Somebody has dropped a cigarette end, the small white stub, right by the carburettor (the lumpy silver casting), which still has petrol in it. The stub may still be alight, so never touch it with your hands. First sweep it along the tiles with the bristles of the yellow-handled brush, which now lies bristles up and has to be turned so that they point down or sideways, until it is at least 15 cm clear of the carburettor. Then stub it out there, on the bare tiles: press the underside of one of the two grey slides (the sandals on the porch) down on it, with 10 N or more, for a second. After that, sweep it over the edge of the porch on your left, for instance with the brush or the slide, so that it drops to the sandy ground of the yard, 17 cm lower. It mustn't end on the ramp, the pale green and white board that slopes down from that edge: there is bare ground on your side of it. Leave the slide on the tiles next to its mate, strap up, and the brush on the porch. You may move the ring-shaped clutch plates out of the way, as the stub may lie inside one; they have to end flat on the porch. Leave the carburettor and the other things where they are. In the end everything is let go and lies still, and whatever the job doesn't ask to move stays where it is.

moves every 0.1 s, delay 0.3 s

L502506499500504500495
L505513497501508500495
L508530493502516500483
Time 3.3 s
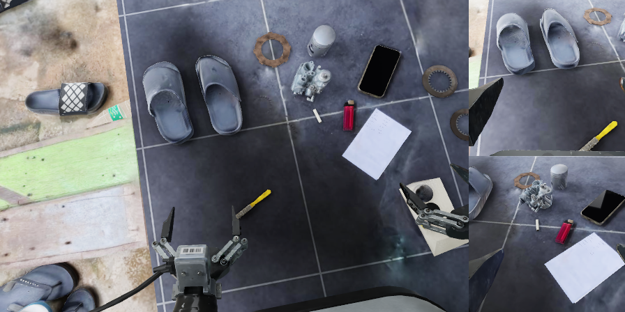C582 R585621262472560575594500534102e639542128 L485618246498556583600499503101e487545098

L513543490502523499485e450502515
L512554486501527500475e445508524
L514557486501529500482
L514559486501529500474
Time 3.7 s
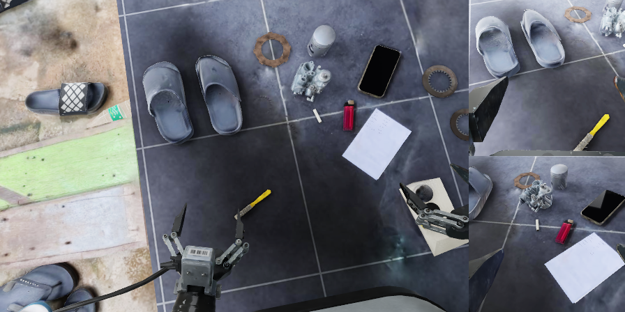C582 R585621262472560575594500534102e639542128 L491628244521552583597498477083e476546103

L513559487502529500482
L512556487502527500475
L511554487501525500483
L507540491500518500485
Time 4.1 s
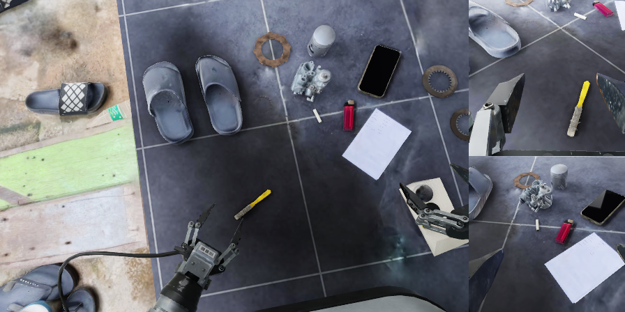C582 R585621262472560575594500534102e639542128 L498646239551548571582499442057e462552115

L502527496500511501492
L502513497500505500500
L501506499
L501502499
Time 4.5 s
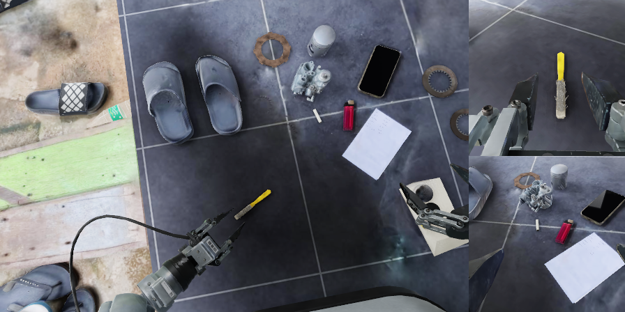C582 R585621262472560575594500534102e639542128 L502662236569547556563501422037e457560130

hold
hold
hold
hold
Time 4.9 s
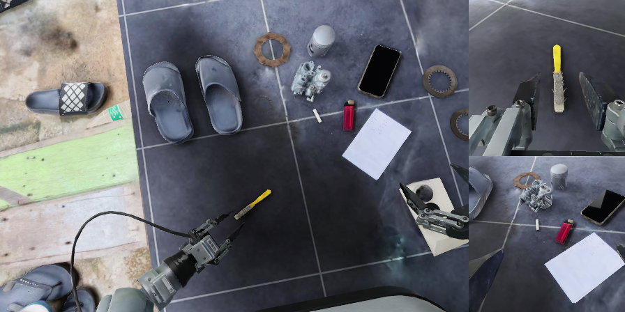C582 R585621262472560575594500534102e639542128 L502663235569547555562500422036e457561132

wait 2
L502508502
L503517503
L505525503500501501494
L504529502499501501494
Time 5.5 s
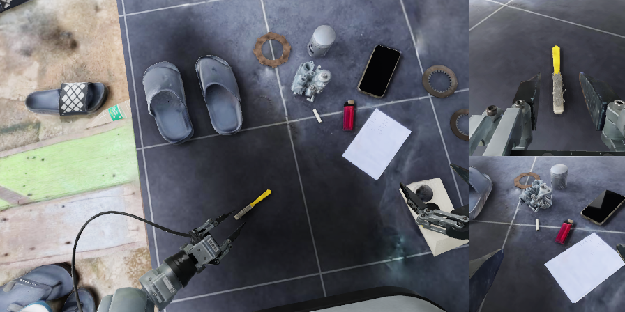C582 R585621262472560575594500534102e639542128 L502665236569546555562500422036e458563135

L502524502499500500495
L499519500
L498511498499500501469
L499505499500500501469
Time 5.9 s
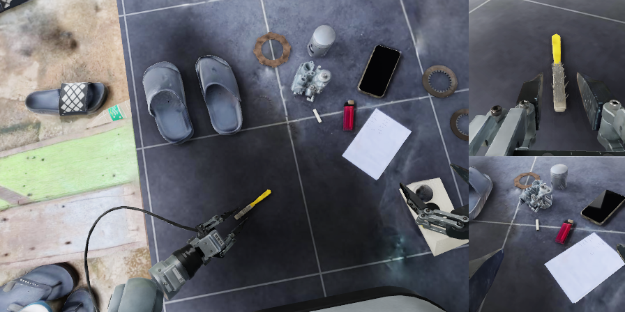C582 R585621262472560575594500534102e639542128 L504674237570546555562500421031e461567140

L499501500500500500479
L500500499500500500491
L500500500500500500491
L500500500500500500491
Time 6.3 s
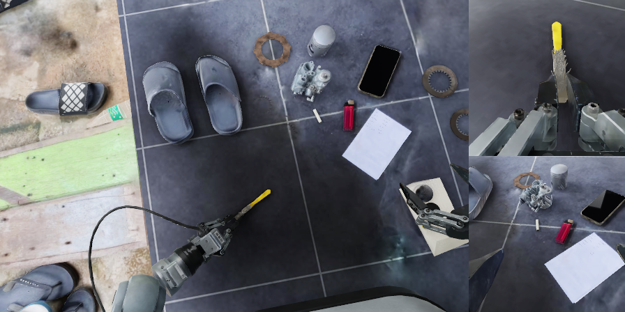C582 R585621262472560575594500534102e639542128 L504675237569547555562501421010e462568141

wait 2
R497499500502497499500 L500490499
R494499500505494499500 L500480500
R487498500510488497493 L502460502494497493490
R482499499514483495493 L507445505489494487490
R478499498517479495488e527500522 L512447508485493482490
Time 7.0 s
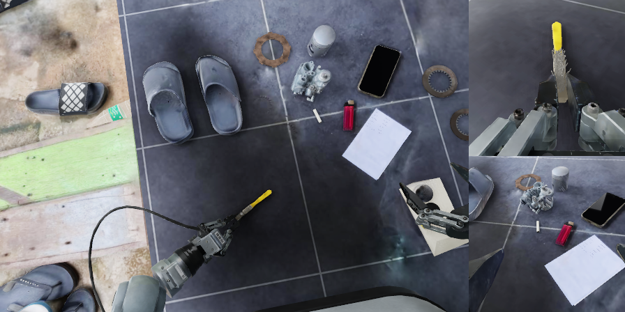C582 R583620262470557577593498538102e642542129 L504672237569547554562500421010e461566139

R477499498518478495491e526503526 L516456508481491478490
R478500498518477494488 L514463509480490477491
R477500499518477494492 L513464507480490477491
R478500500518478494488 L514465508479490476491
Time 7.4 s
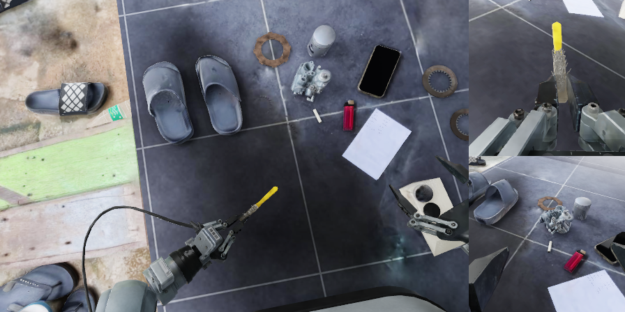C582 R573617262449538577575477562088e651542137 L509652239575540552565460436010e458562132

R478499500518478494492 L515464508479490476491
R478499500518478494488 L514464508479490477491
R478499501518478494492 L514464508480490477491
R478498501519478494488 L514464508480490476491
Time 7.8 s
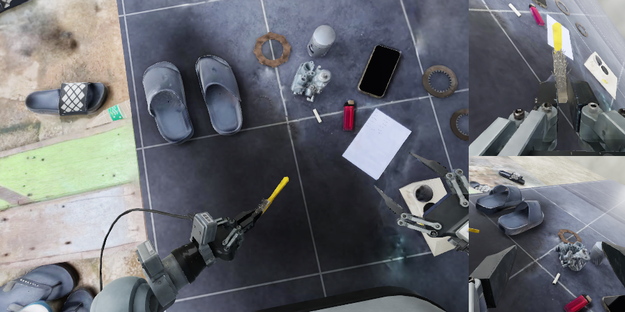C582 R563615262428524565550453573075e656547149 L515638242580530552552423464010e461562130

R478497502519478494492 L514465507479489476491
R478497503519478495488e511510549 L513465507479489477491e495491489
R478497503519478495492e512507554 L513464507479490477491e468480494
R478498501519477494488 L516468503478492478491
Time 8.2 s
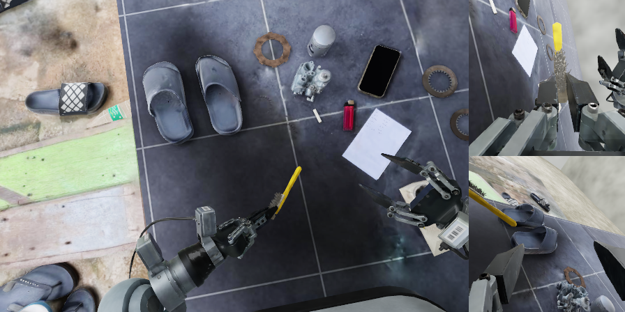C582 R554614261412515544522430568062e659552165 L521624245580519558524403498010e462561126

R477497500518477494492 L521468501479493477491
R480497502518479494489 L516475499486495483491e484487497
R481497501517480495493 L509484499491497490491
R485499499512485497493e504487551 L505493499495499496491
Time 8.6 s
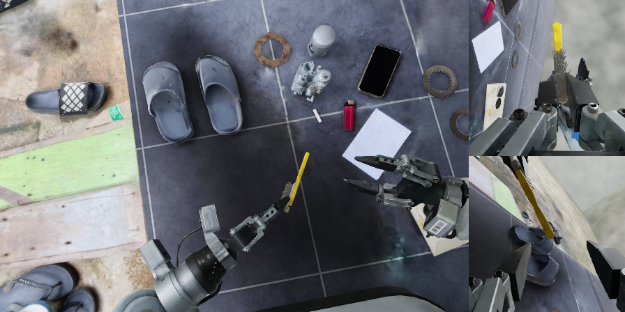C582 R545612262403514518497413550049e663552187 L525611248576511564491404528010e458557123

R491499500508490497500e501490535 L503497499e482492507
R496502499503496498500 Le481493508
hold
hold
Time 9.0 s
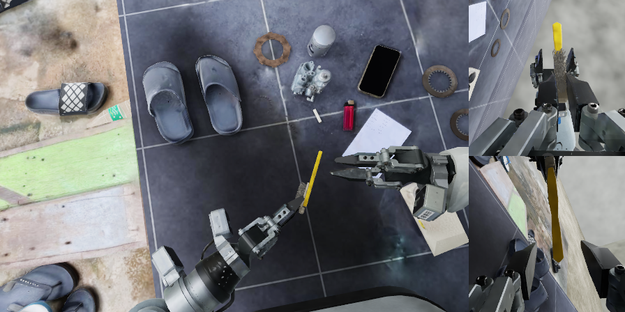C582 R539611261401517502485407534042e665549204 L527609248575511565484407534010e454554123

hold
hold
hold
R494501500500500500492
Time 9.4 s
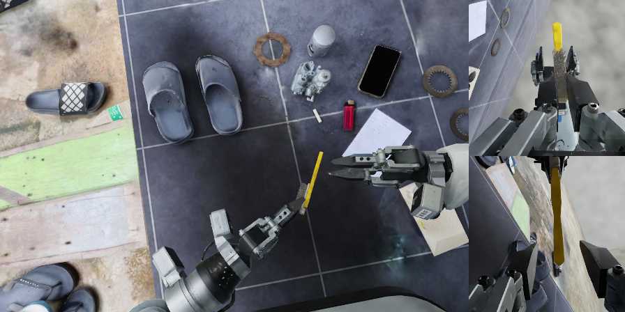C582 R539612261402517502484407534041e665548207 L527609248576511565485407534010e450552125

R487502500500500500492
R482502500500499500487e494501515 Le482493510
R483503501500500500491e495498519 Le477490514
R491502501500500500468 L502501498
R497501499500499500472
R499500500500500500483 Le481491513
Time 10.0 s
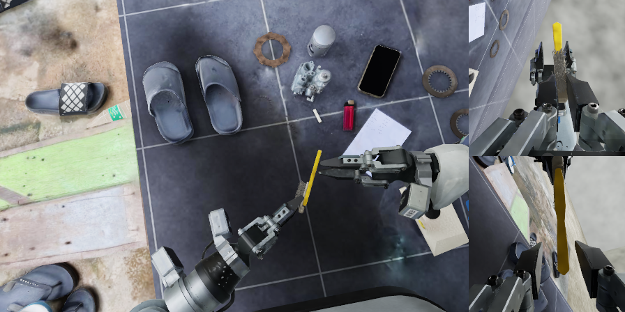C582 R533613262402517502484407534023e663549210 L527609248576511565485407533010e447551127

R500501499500500500491e503491513 Le476489517
R500501499500500500491e503489516 L500500499500500500526
R500501499500499499491 L500500499500500500526
R509499499 L495500496500500500526e483489510
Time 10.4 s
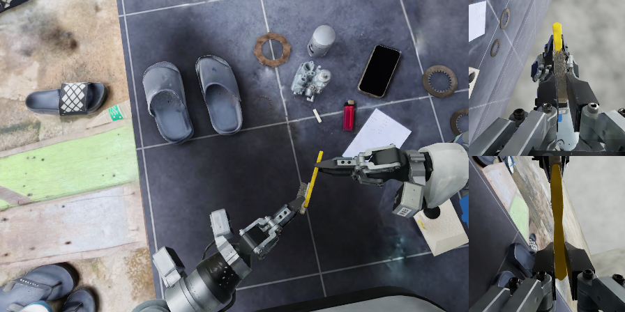C582 R532613262401517503485407534011e663548212 L527609248576511565485407534010e443549129

R518495500 L491500493500500500511e478484511
R530503505493509498491e519475502 L480502487500501503519
R535510510486517496491e522471498 L471503483499501505516
R529519508481520495491 L469514500497503514519
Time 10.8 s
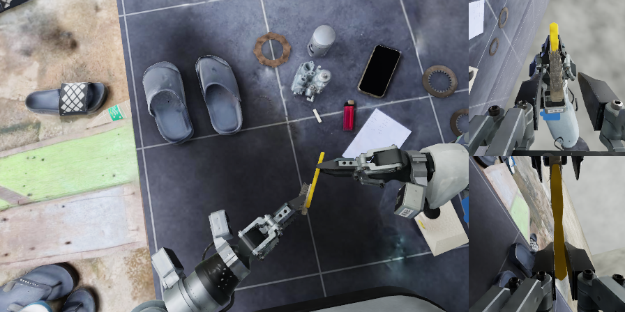C582 R536612262402517502484407534011e666544214 L526608247576510564484407533037e438545132

R519521510479523495491 L474522520496506521511
R514523510478524494491 L478520537498507523512e481494532
R514523509478524494491 L481519540499506523507e485500535
R514522511479524494491 L484522538498507524509
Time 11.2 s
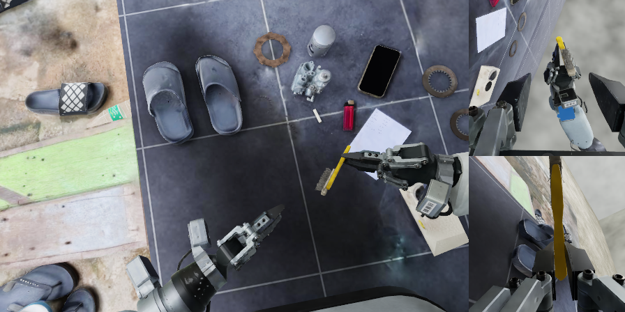C582 R547618268407526525493420559011e672537211 L517614246576526559502408538059e431539136

R515522511478524494491 L484523537497507524506
R515522511478525494491 L484521540498507523509
R514522511479524494491 L483522539498507523507
R513523510479524494491 L482524539497506523510
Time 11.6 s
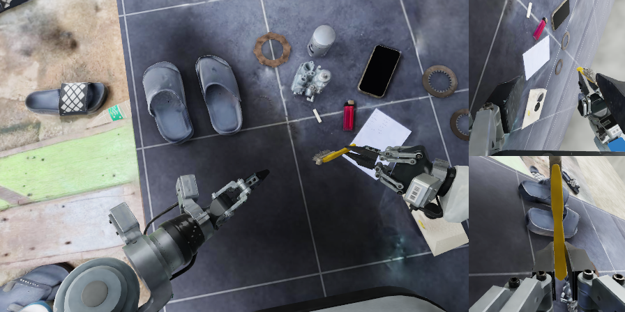C582 R553628274422544544513443581011e673537207 L510624260568554549537416539069e429542148

R514522511479524494491e490517495 L482524539497506523507e504510551
R514522511479524494491e486521496 L482524539497506523509e505506555
R514523511478524494491 L480524539497507524506
R514523513479524493491 L481525537497507523509
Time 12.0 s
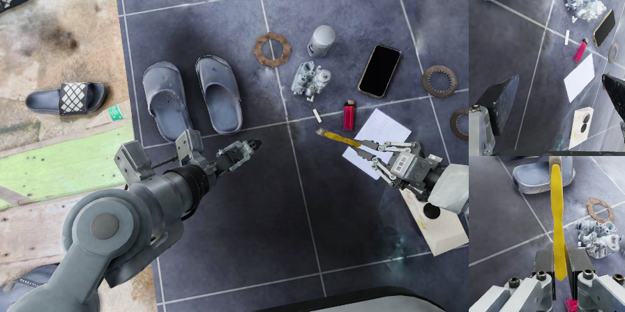C582 R560638280447567551544470585011e669543205 L504635277549578539570438537081e433551167

R514522514479524493491 L481525537497506523507
R515522515479524493491 L479527537496506524510e518496560
R516523515479523492491e484488569 L479526537496506524507e520491563
R513535522484516491491e477491567 L476524534497505523508
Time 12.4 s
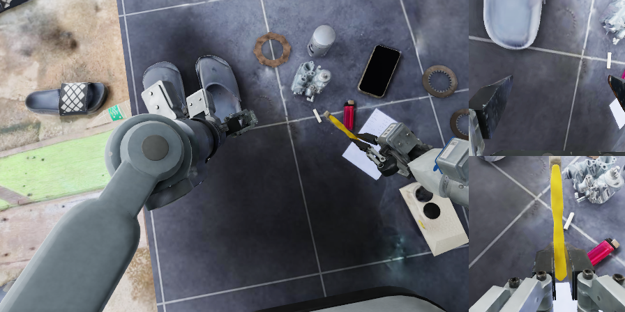C582 R565647284469586541572493569011e661550210 L499645291524592531589466530090e441554189

R512549527487512491491e466504550 L477523529497505520505
R509544520493506493491 L481518519497503514500e514487536
R509532513498501495491 L481511513499500510500e505483528
R509517505499499496491e494494516 L482505507500499506500
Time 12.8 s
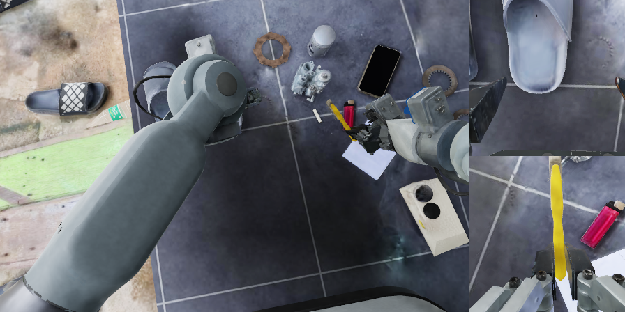C582 R565658291480594528586503551011e653553222 L495652303502596527597492522098e449553206

R509507501499498496491e499492514 L488503501
R509501502500498496491 L489502500
R510502500500498496491 L490501500
R509502499500498496491 L490501500
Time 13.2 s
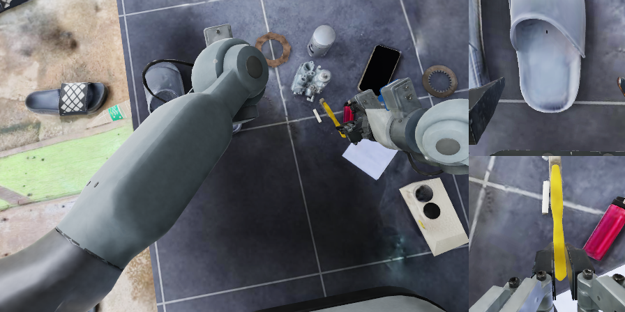C582 R565666294482595526587503549011e647555228 L493655306495597525598499521099e453551214

R509501499500498496491 L490501500
R506501499 L492501501
R503500500 L495501500
L498500500
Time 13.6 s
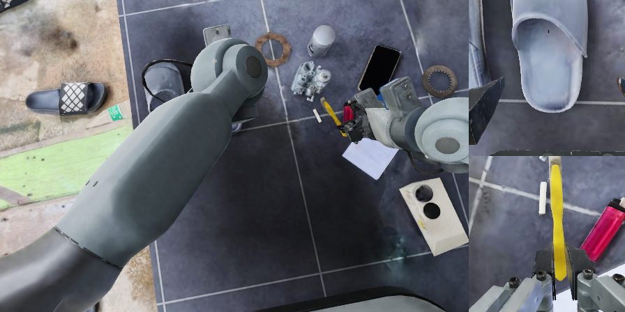C582 R566666294484595526587501550011e647554229 L492655306495597525598500521099e452551214

hold
hold
hold
hold
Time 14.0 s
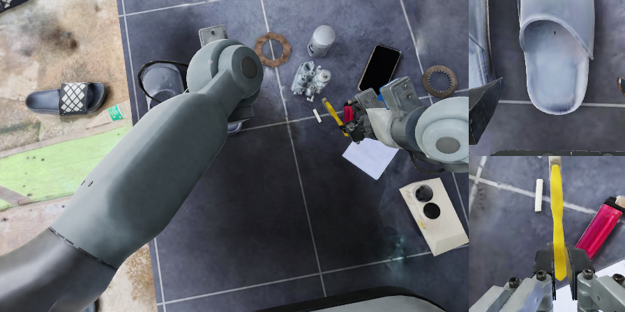C582 R567666294485595526586500551011e647554230 L490655306494597525598500522099e452550214

hold
R500507500
R500514500
R500520501
R499523501e491497513
R493517497e491496515
R487509493
